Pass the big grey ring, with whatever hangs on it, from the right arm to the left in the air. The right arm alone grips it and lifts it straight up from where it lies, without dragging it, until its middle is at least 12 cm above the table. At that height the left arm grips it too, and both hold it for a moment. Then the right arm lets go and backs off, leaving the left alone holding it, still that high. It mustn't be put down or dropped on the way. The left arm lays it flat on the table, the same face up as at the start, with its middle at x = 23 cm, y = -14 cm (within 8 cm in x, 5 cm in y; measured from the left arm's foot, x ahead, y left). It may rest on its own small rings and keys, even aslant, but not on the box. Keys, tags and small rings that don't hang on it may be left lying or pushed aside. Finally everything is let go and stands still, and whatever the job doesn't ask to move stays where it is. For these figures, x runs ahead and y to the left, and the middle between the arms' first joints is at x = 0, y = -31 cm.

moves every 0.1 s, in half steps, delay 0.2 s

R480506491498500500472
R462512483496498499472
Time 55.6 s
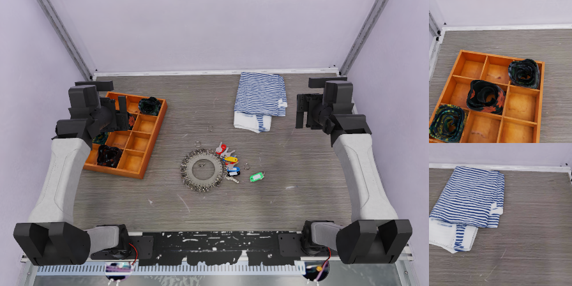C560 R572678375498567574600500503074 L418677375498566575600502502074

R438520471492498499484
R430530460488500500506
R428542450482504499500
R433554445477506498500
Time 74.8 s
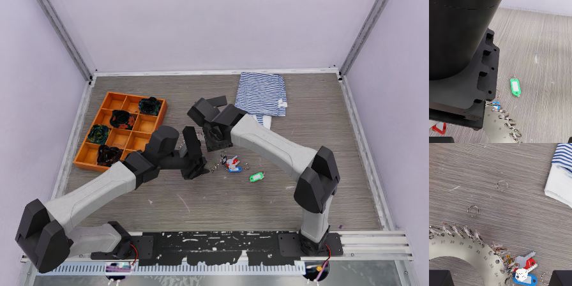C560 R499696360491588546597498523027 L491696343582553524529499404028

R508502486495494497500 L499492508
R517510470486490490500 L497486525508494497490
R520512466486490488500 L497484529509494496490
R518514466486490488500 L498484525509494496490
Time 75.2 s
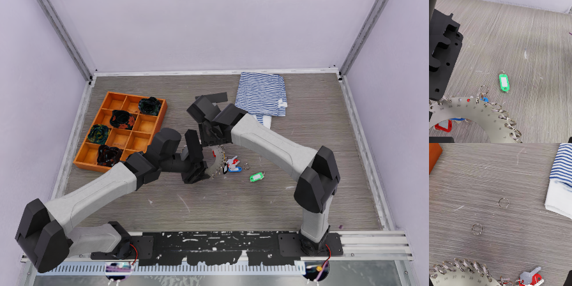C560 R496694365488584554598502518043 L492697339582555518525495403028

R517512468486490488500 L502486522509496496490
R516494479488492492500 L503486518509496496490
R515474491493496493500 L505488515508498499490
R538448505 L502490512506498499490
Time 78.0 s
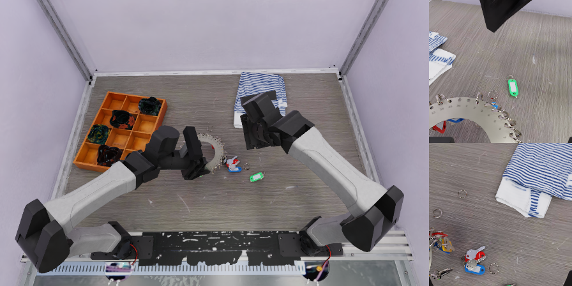C560 R529682358487580559597499523043 L492695342582553523528498404028

R498506502
R500506502
R500506500
hold
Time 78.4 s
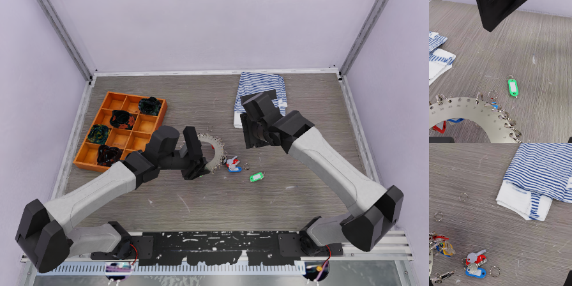C560 R529682359486579559597500523043 L492695342582553523528498404028

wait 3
L491518498
L485532497
L470558491
L459574487
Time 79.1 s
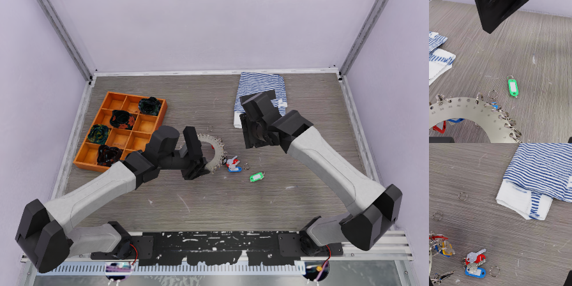C560 R528682359487580559597499523043 L491696342582553523528498404028

L463560489
L466552490505504495490
L466546492509506492490
L470538493509506492490
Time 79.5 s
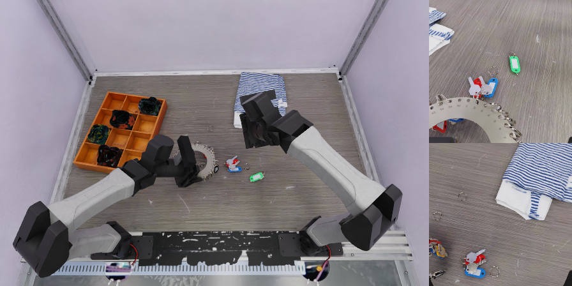C560 R529682359487580559597499523043 L484708340579557523530495405028

L464544490507506495490
L461550487507508495490
L465544484505508495490
L462548481503508495490
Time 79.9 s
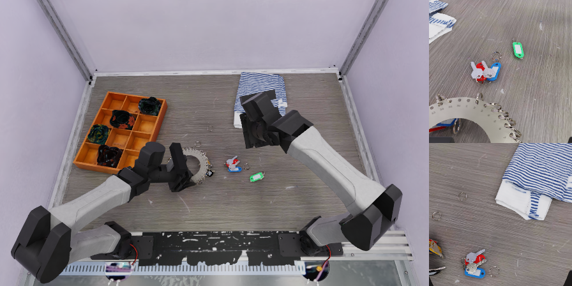C560 R529682359487580559597499523043 L478715339580555524531497405028

L468540482503508495490
L470534483505508495490
L479528486503508495490
L483522485503508495490
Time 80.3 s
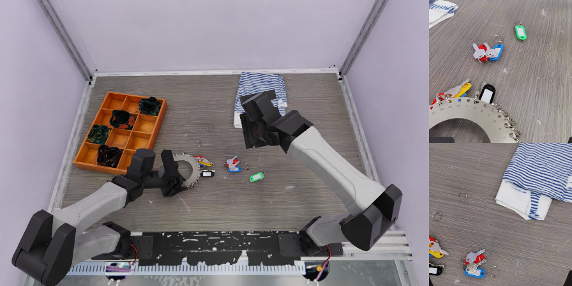C560 R529682359487580559597499523043 L470722338580554525531497405028

L485520484503508495490
L485522483502508498490
L486522480500506498490
L488522482498506498490
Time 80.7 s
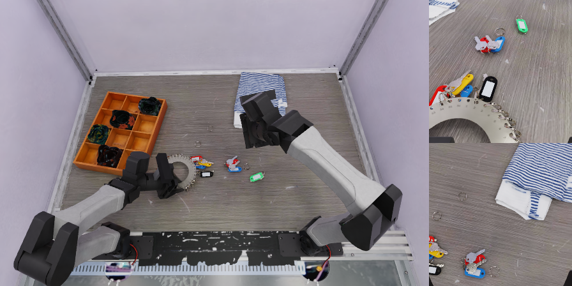C560 R529682359487580559597499523043 L467725338581553525531499405028

L492518481498506498490
L490520481498506498490
L490522479496506499490
L488524480496504499490
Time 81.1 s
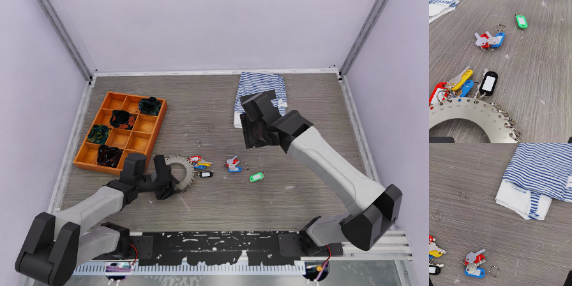C560 R529682359487580559597499523043 L465726337581552525530500405028

L492522479494504499490
L496520478494504499490
L498516480494504499490
L500516480494504499490
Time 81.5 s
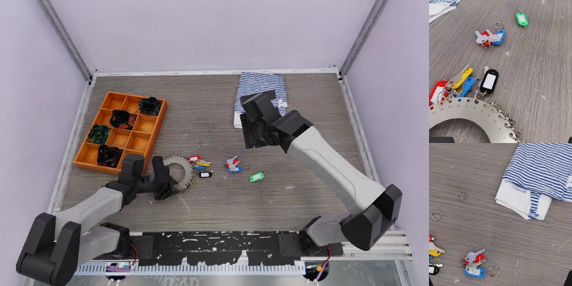C560 R529682359487580559597499523043 L464727337581552526529501404028

L498516480491504498490
L498516480491504498490
L499516482494502499490
L499512486494502499490
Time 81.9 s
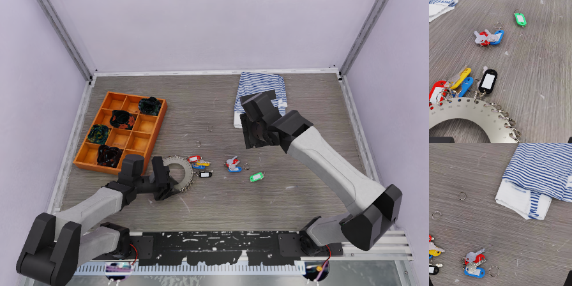C560 R529682359487580559597499523043 L464727337582552525529501404028

L500510490
L497510492494500501490
L497510492494500503490
L497510492494498503490
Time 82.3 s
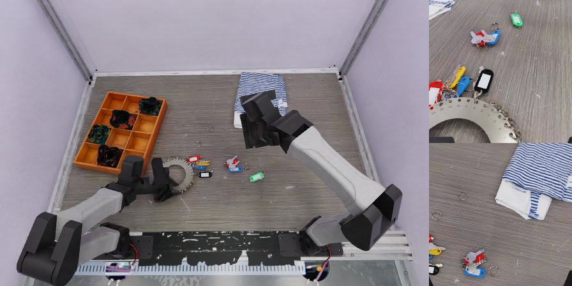C560 R529682359487580559597499523043 L464728336583550523527500404028

L497510492494498503490
L495510493494498503490
L495508495494496503490
L495508495494498503490
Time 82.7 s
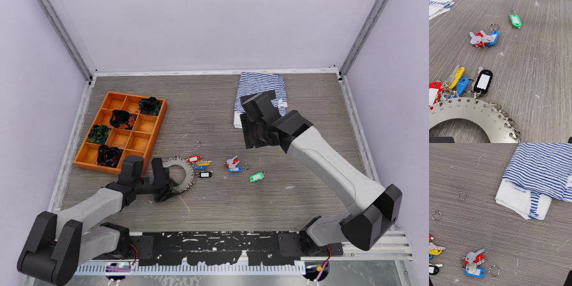C560 R529682359487580559597499523043 L464728336583550523527500404028

L495508493494498503490
L495508495
L497508494
L495508495
L495508495
L495508495
L497506494
L497506494
L497506494
L497506494
L497506494
L497506494
L497506494
L497506494
L497506496
L497506494
L497506496
L497506496
L497506496
L497506496
L497506496
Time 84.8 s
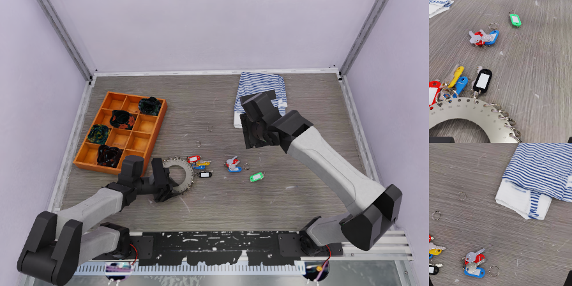C560 R529682359487580559597499523043 L464728336583550523527499404028

L495506497
L495506497
L497506496
L497506494
L497506496
L497506496
L497506494498500502519
L497506496498500502519
L497506496498498502519
L503494504
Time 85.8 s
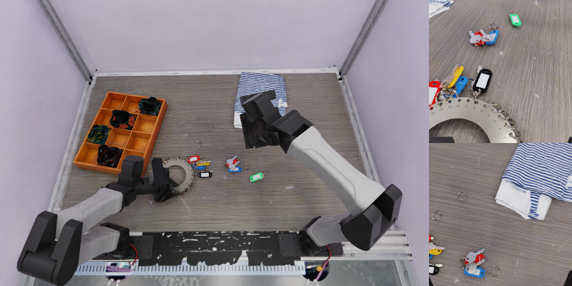C560 R529682359487580559597499523043 L464729335583552523528498404036

L506486511506500497500
L506486509506500497500
L506486509506500497500
L506486509506500497500
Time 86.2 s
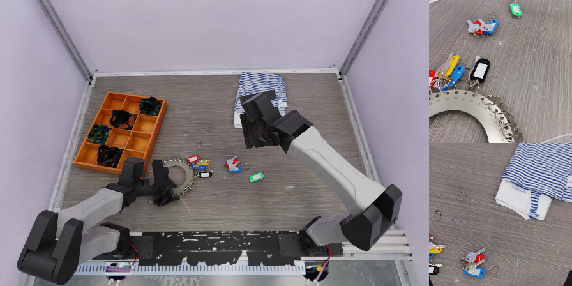C560 R529682359487580559597499523043 L463730334581554522528496404046

L506474509506502497506
L506462509506502497506
L501436508506502499500
L498412509
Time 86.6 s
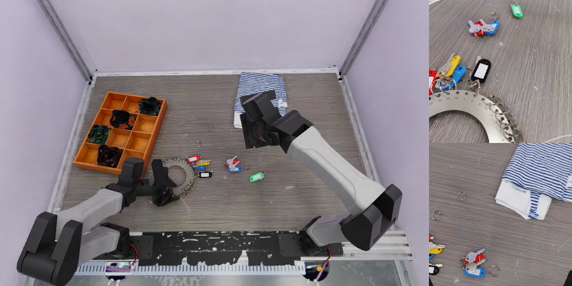C560 R529682359487580559597499523043 L463730334581554523529496404051

L488398502501502508500
L479400494493502518500
L464412480487502527500
L452422472483502532500
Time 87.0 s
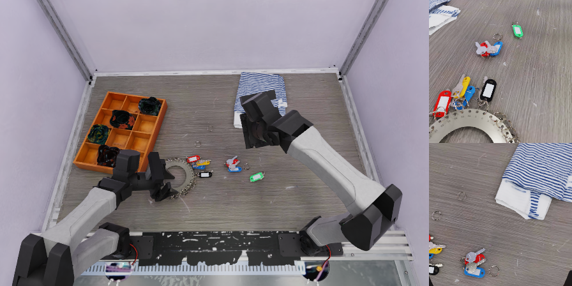C560 R529682359487580559597499523043 L463716336581553525529500404053

L453446466485502527500
L457466467486502523500
L471490473489504516500
L480498481492504510500
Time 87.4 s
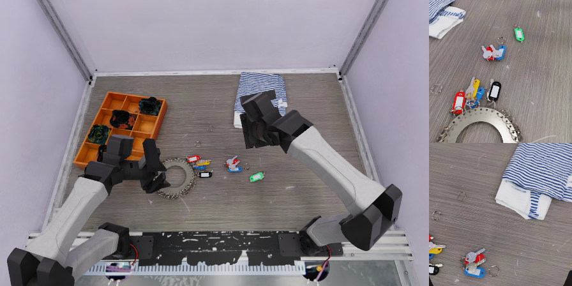C560 R529682359487580559597499523043 L458701336575562523529500404053

L491498494499504504500
L494494503
L498492509
L500490510
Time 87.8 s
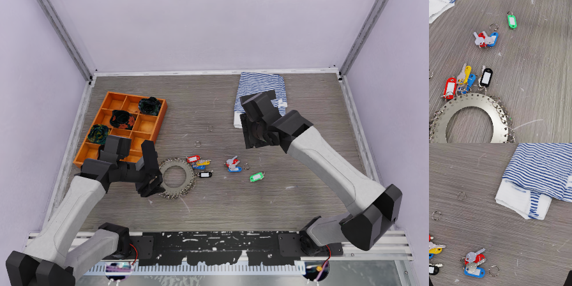C560 R529682359487580559597499523043 L455702331571568519529496404053

L500490512
L502492510
L501496506
hold
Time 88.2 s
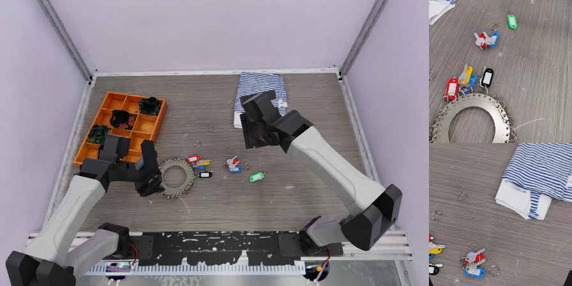C560 R529682359487580559597499523043 L455701332571568519528498404053

hold
hold
hold
hold
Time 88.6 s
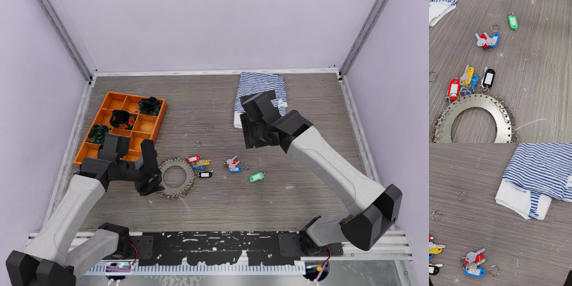C560 R529682359487580559597499523043 L455701333571568519528498404053

hold
hold
hold
hold
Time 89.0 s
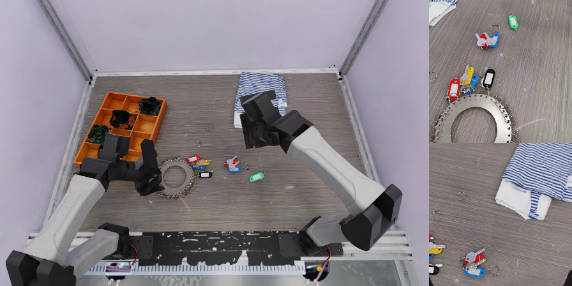C560 R529682359487580559597499523043 L455701333571568519528498404053

hold
hold
hold
hold
